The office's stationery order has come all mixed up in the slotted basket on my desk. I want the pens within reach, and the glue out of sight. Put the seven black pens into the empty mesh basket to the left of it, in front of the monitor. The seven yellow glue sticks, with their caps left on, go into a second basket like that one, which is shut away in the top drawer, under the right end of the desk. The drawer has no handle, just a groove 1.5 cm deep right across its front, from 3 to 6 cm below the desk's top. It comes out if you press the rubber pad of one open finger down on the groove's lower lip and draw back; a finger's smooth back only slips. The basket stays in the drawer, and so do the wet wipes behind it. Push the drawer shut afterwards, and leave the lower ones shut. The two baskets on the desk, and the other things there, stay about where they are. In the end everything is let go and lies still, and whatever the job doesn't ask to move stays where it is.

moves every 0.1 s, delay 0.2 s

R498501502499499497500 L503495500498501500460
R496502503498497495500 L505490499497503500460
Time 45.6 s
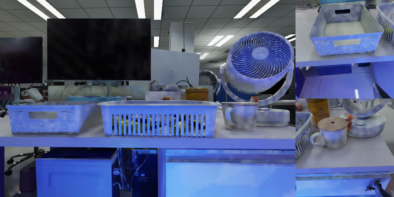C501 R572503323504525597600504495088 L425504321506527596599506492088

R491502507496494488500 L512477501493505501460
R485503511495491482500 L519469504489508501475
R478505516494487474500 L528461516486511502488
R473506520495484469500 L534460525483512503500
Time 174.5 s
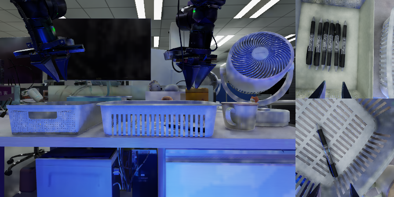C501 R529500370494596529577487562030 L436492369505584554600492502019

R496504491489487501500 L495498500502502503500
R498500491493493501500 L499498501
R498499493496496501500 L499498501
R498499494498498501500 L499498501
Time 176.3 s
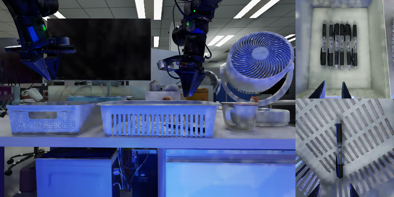C501 R526505369490599509560499580030 L432492368502582557600500497019

R494551507498500497500
R497544506
R499529507
R499522506
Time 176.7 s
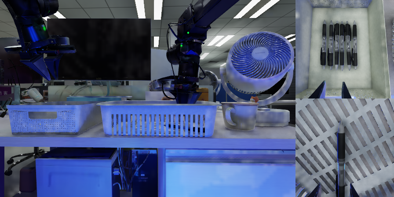C501 R523519370492600505558501581030 L432492368502582557600500497019

R500516503
R501512502
R501508502
R501507501
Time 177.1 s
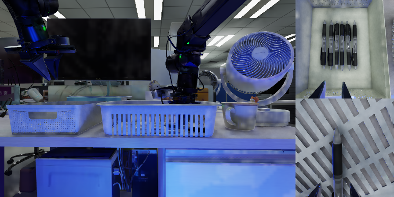C501 R523525371491599506559500581030 L432492368502582557600500497019

R502506501
R502506501
R502506501499501498469
R501505500499500498469
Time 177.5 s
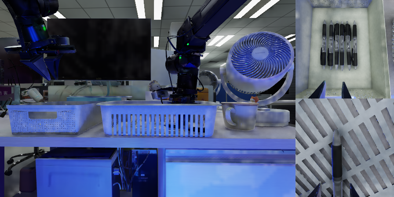C501 R523526371491599506559500581030 L432492368502582557600500497019

R501502500499500499483
R501501499500500499491
R500499500500503500491
R498498501500505500491
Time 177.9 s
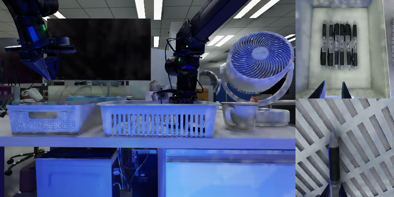C501 R523527372493600506559500581009 L432492368502582557600500497019

R492496504499518500491
R486494507499529500491
R481496508499541501491
R480498508499549501491
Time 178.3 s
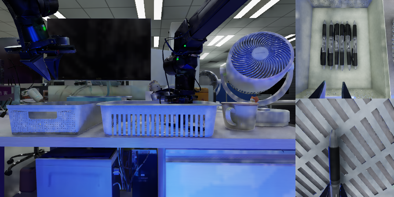C501 R521526373494600507570499572009 L432492368502582557600500497019

R482500507500549502491
R484502506501546502491
R490502505502531502491
R496501503501518501491
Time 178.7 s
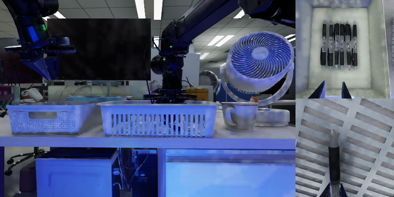C501 R513526377497599510597501523009 L432492368502582557600500497019

R499499503501508501491
R501498502501503500491
R501499502501501500521
R501499502501501500521
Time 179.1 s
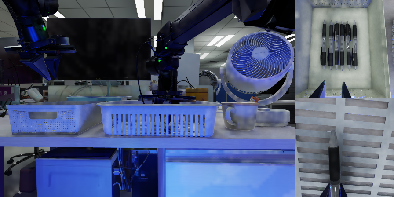C501 R511527377498599511600502502009 L432492368502582557600500497019

R500493502502501500516
R501489501
R501473500505500502500
R500457499507500504500
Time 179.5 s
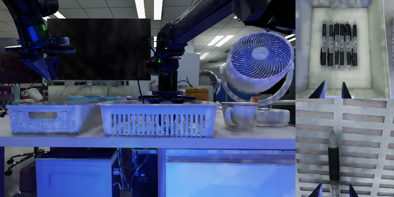C501 R511527377499599511600501501029 L432492368502582557600500497019

R499443501512500506500
R499441500514500507500
R499455501511499506500
R498469502508499505500
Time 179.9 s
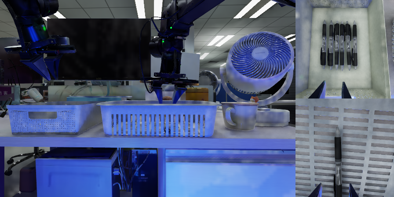C501 R511511377494598520600506501029 L432492368502582557600500497019

R499488501504499502500
R499495500
R499496501
R499496501
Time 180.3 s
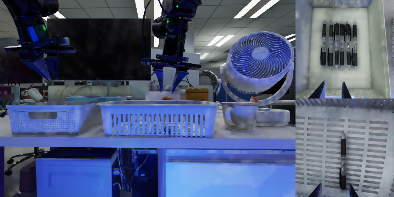C501 R511501377490595529599510501029 L432492368502582557600500497019

R499496501
R499496501
R499497501
R499498500
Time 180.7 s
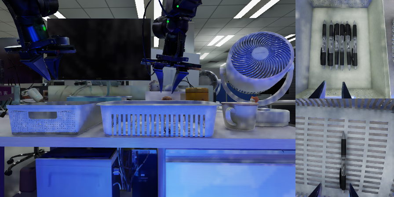C501 R511501377490595529599510501029 L432492368502582557600500497019

hold
hold
R503498498 L505499502499499500511
R506497496 L510499504499499500511
R515495491500498499500 L526501508498499499506
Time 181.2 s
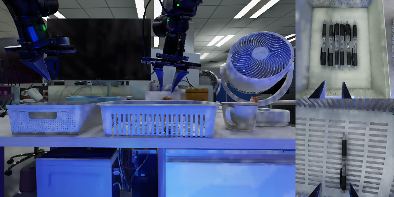C501 R511501377489595530599511502029 L432492368501582557600500497021

R522494486501497499500 L537503510496499498500
R532494477502496498500 L553504510495499498500
R537495470503495498500 L562505509494498499500
R539500463503494498500 L569508504494497499500
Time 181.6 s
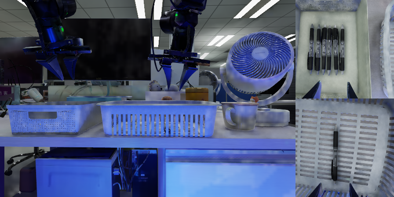C501 R518499372490595529599509504029 L443491372502583555600499497029

R539505459503494498500 L569511499494497500500
R538513454503493497500 L568512492495496500500
R537518451503493497500 L569513488497496501500
R535525450502493497500 L569515481498497501500
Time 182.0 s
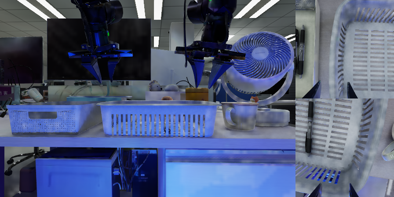C501 R534499355491595531599506511029 L471494374503586551600499498029

R532529449502494497500 L568516476498497502500
R526529456502495498500 L557515475499497502500
R520527463502495498500 L547514475500497502500
R512520477502496499500 L528509482500497502500
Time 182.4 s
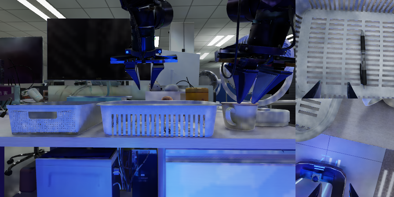C501 R550510331492594533598501520029 L502500366501587549600500498029

R507514486 L515506489500497502500
R503506496 L504503495500497501500
R501503499 L498502499
R499502500 L497502500
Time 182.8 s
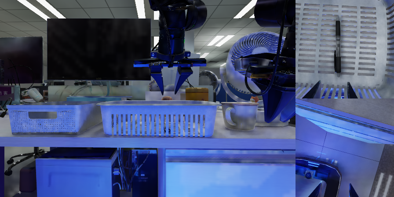C501 R553515324492593535597499523029 L512502361500587550600500499029

R499502500 L497501500
R500503500 L497501500
R500503499 L498501500
R500502499 L498501500
hold
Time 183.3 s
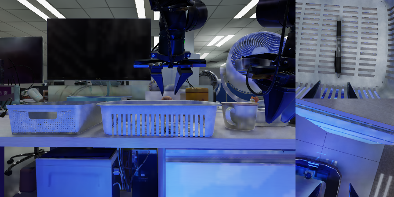C501 R553515324492593536597500523029 L511502361499587550600500501029

hold
hold
hold
R500500500499500500540 L501506504
R499500500499500500540 L502513508
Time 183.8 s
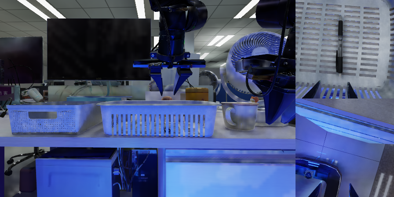C501 R553515324492593535597500523029 L511502361498587550600501501029

R499500500500500500540 L502528518
R500499501500500500525 L503538525
R500499501500500500513 L503543526
L503542524
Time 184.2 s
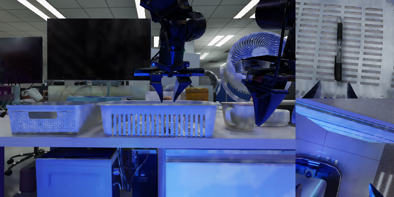C501 R553516324492594534597500523083 L511512367497587550600502502029

L504530518
L505521512
L506509507
L505503505
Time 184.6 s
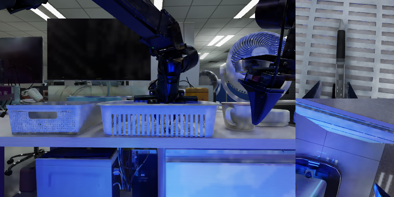C501 R553515324492594534597500523086 L510525373496587549600503503029

L504501502
L504500501
L504500500
L503500499
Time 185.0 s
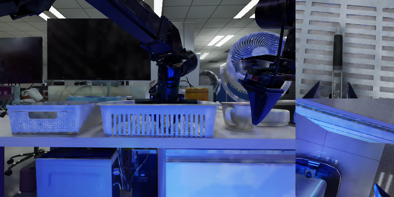C501 R553516324492594534597500523086 L510527375497587550600502503029

L503500499499502499470
L503501499499501499470
L502500499499501499484
L501500499499501500491
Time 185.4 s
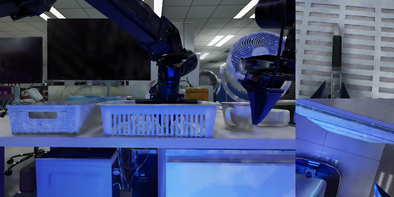C501 R553516324492594534597500523086 L511526375498587550600501502010

L501495498499501500491
L500490497500500500491
L500475494
L501460492503500499491
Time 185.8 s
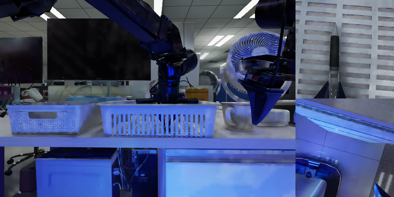C501 R553516324492594534597500523086 L511526375498587549600501501010

L501445490505500497491
L500439490506499496491
L497453492504498497491
L495469494503498499491
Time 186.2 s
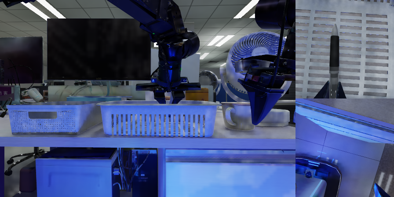C501 R553516324492594534597500523086 L512510371502586551600498500010

L496485497
L497492499
L498493500
L498493501
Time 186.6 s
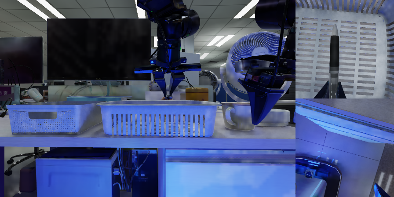C501 R553516324492594534597500523086 L512504370502585552600497500009

L498494501
L498494501
L499494501
L499496500
hold
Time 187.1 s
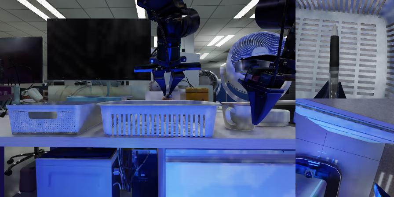C501 R553516324492594534597500523086 L511503370502585553600497501009

hold
hold
hold
L492501506
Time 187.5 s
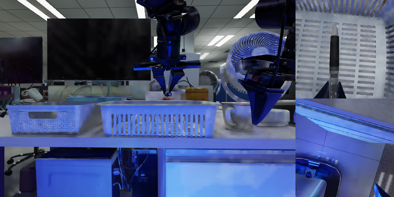C501 R553516324492594534597500523086 L511502370502584554600497501009

L484500511499500500491
L463500523498501501491
L446500533
L434499535498501501491
L433499531498502501491
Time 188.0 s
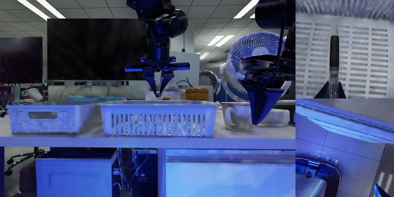C501 R553516324492594534597500523086 L502503375500586552600499502009

L434500524498504501491
L435500520498505500491
L434500515499504500491
L434500511500504500491
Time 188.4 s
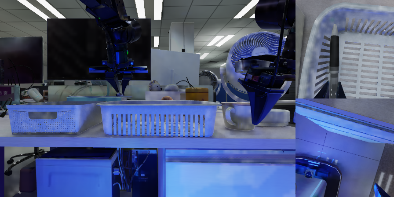C501 R553516324492594534597500523086 L470502386498587548600501503009

L435501506501504500491
L436502503501505500491
L450513501501504500491
L463525501502504499491
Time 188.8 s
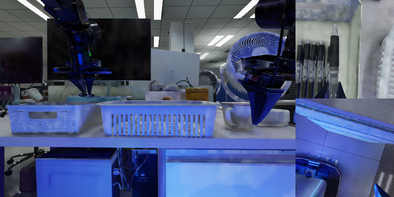C501 R553516324492594534597500523086 L442503388498588548600501502009

L485538501501504499491
L497543503501503498491
L504534505502503498491
L504527503501502498491
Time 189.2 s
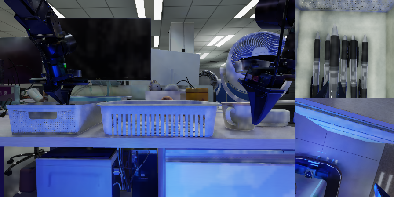C501 R553516324492594534597500523086 L431513387498588548600502501009

L503513503
L503507503
L503505502500502499514
L503506501500502499511
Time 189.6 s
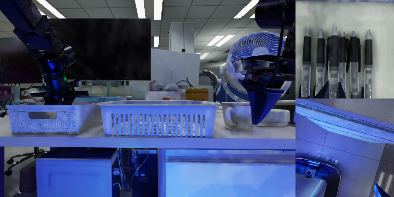C501 R553516324492594534597500523086 L432521388499587549600501500009

L502505501500502499507
L503504501
L503495501
L503487501
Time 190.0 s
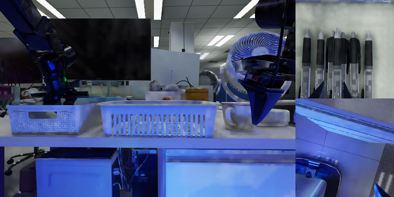C501 R553516324492594534597500523086 L432521388499587550600502499019

L502468500
L502452499
L501455498
L501469496
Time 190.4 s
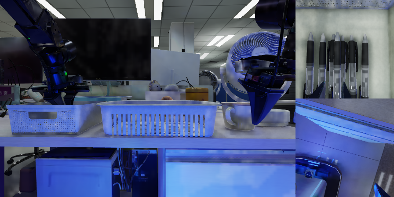C501 R553516324492594534597500523086 L432514388499587549600501499019

L501489494497500499500
L501498496
L501499499
L502498500
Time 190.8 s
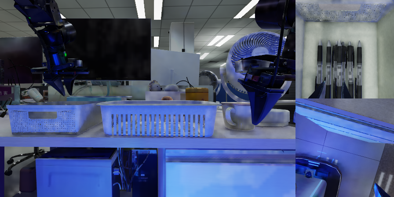C501 R553516324492594534597500523086 L432503388500587549600501499019

L502499500
hold
hold
hold
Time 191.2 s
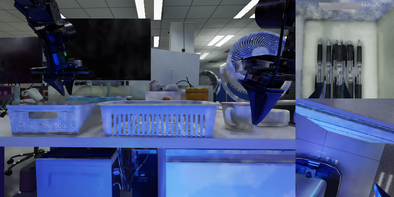C501 R553516324492594534597500523086 L432503388500587549600501499019

hold
hold
L500495495501501500540
L500492491501501500540
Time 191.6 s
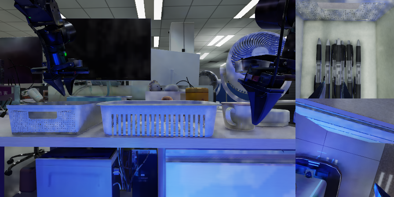C501 R553516324492594534597500523086 L432503388500587549600500499019

L500484478503501500540
L500481468504501500535
L499480464505500500522
L498482464506500501508
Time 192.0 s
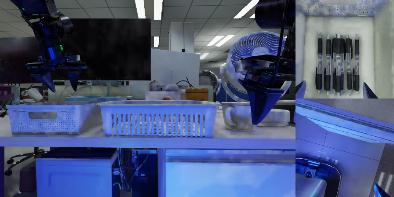C501 R553516324492594534597500523086 L433498379501586551600500498079

L497489473505500501500
L497494484503500501500
L498499494
L499501498
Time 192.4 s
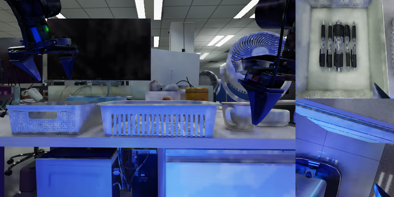C501 R553516324492594534597500523086 L432492369502583556600500497086

L499502500
L498502500
L498502500
L498502501
L498501501
